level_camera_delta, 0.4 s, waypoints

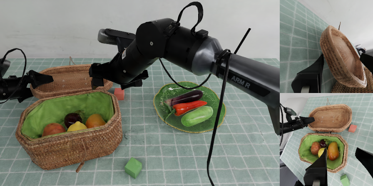R -76 320 383, -50 78 37, 85 36 40, 78. L -322 417 490, 57 43 70, 71 -68 -16, 93. Camera 517, 1 68 74, 100 -1 0

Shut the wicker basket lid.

R561485536514514497501 L509437497528515523501
